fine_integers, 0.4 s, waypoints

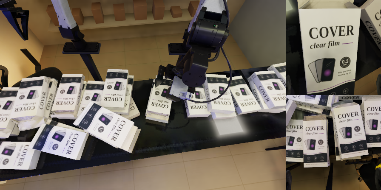R 272 -350 315, 47 2 -88, 2 -100 -2, 98. L 343 155 127, 11 -32 -94, -23 -93 29, 98. Camera 604 51 583, -45 0 -89, 0 100 1
27182,-34960,31474,-30269,-220,-7623,9820,34302,15456,12725,28089,-2964,2087,9820

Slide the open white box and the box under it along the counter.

27183,-34959,31476,-30268,-221,-7625,9820,34342,15190,8734,28017,-3089,2228,9820
